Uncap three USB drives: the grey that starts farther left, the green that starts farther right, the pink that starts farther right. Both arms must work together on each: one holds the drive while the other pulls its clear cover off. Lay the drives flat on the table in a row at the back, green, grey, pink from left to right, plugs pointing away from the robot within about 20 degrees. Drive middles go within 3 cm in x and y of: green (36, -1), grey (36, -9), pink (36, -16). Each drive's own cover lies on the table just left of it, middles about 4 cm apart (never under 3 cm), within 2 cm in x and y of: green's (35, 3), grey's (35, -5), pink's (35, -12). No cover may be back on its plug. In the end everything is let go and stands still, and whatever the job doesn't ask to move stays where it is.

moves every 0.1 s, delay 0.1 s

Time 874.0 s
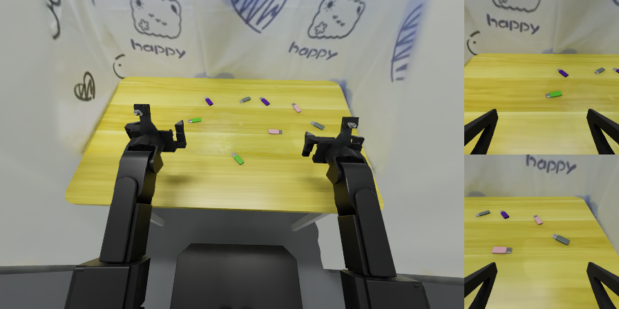C560 R570614335505539592600499495099e575608215 L452608342504533594600499496099e439608222

B520507499
B520507499
B519506499
B519506499
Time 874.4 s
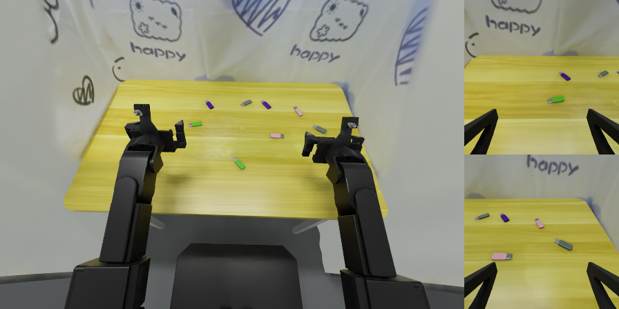C560 R567615334505539592600499495099e573609213 L450609341504533594600499496099e436609220

B519506499
B519506498
B520507499
B520507499
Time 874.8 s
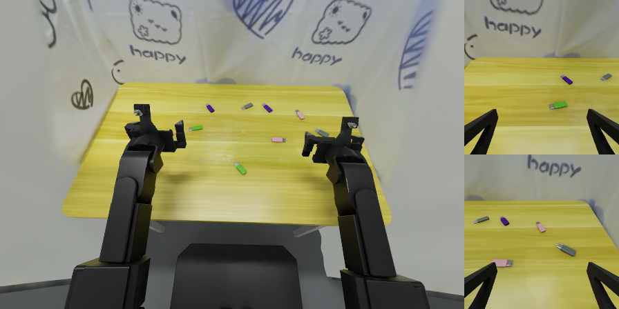C560 R569614336505539592600499495099e575608216 L452608342504533594600499497099e438609222

B520507499
B520507499
B520506499
B520506499
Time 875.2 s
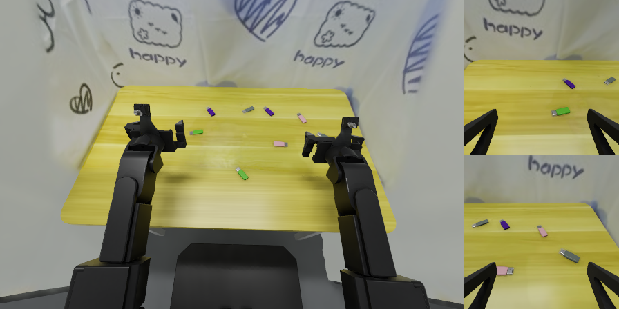C561 R569613336505539592600499495099e574607216 L451607343504533594600499496099e438608222

B520506498
B520506498
B519507499
B519507499
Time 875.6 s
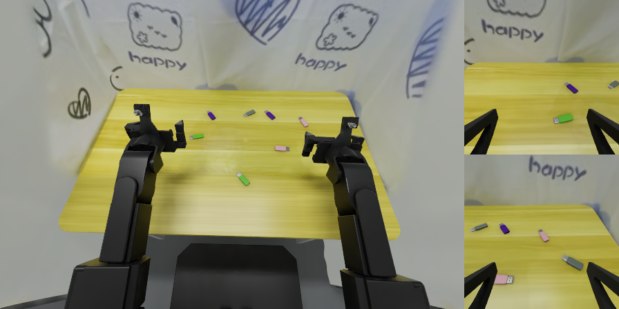C560 R568612332506539592600499493099e571606211 L451606340505533594600499495099e435607220

B519507499
B520506499
B520506499
B520506499
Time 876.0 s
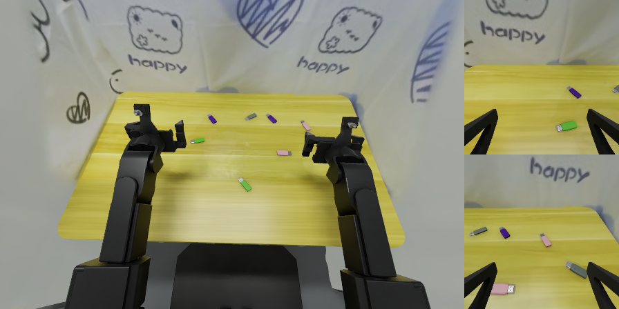C560 R568619337505539592600499495099e574613216 L451613343504533594600499497099e437613223

B520506499
B520507499
B520507499
B520507499
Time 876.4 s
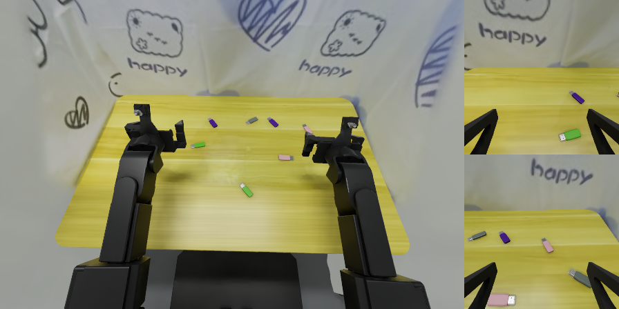C561 R568615334504539592600499496099e574609214 L451609340503533594600499497099e438609220

B519506499
B519506499
B519506498
B519506499
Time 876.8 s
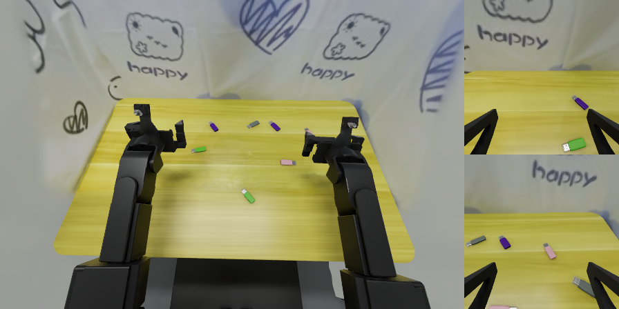C561 R570614335504539592600499496099e577608215 L453608340503533594600499498099e440608220

B520507499
B520507499
B520507499
B520507499
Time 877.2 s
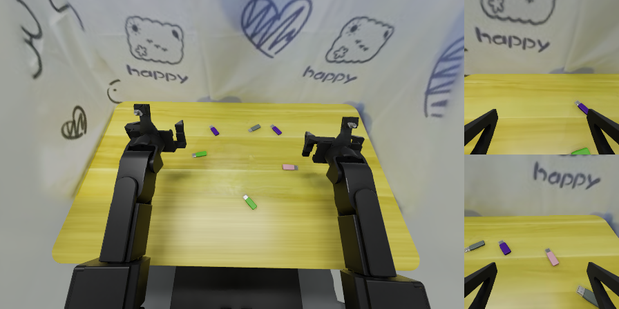C560 R568612333505539592600499495099e574606213 L450606339503533594600499497099e437607219

B520506499
B520506499
B520506499
B520506498
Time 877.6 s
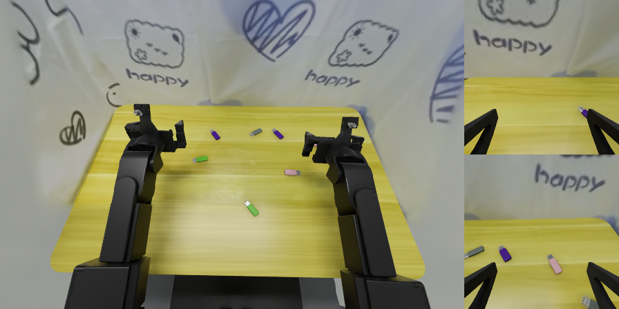C560 R569612336506539592600499494099e574606215 L452606343504533594600499496099e437606223

B519507499
B519507499
B519507499
B520506499
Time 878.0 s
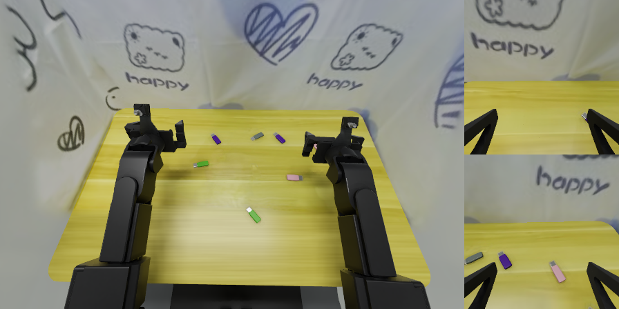C561 R570616331507539592600499493099e573610210 L453610340506533594600499494099e436610220

B520506499
B520506498
B520506498
B520507499
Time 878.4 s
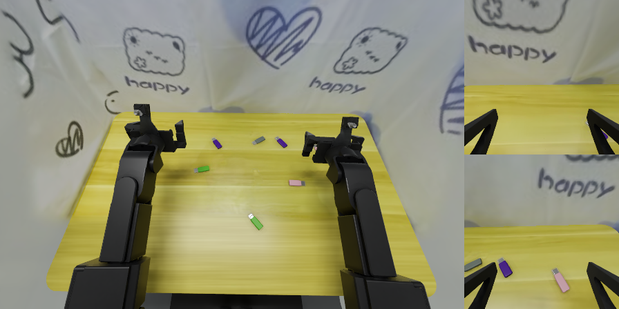C560 R568614334505539592600499495099e573608213 L451607341504533594600499496099e437608220

B519507499
B519507499
B519507499
B520506499
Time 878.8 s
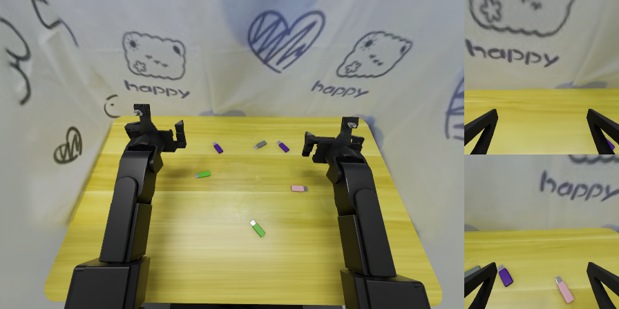C560 R565612334505539592600499496099e571606214 L448606340503533594600499497099e435607220

B520506499
B515505499
B510503499
B506502499
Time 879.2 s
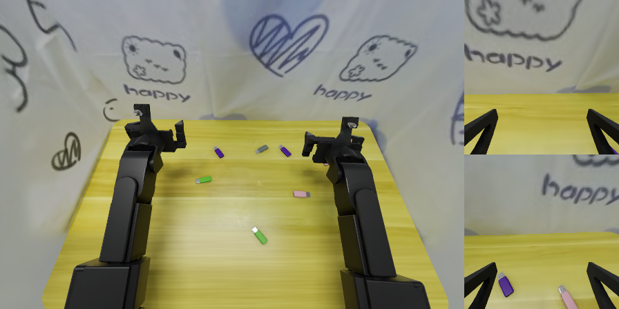C560 R565611335507539592600499493099e569604214 L448604344506533594600499495099e433605223

hold
hold
hold
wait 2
R498502499499499500460 L505502500500500500460
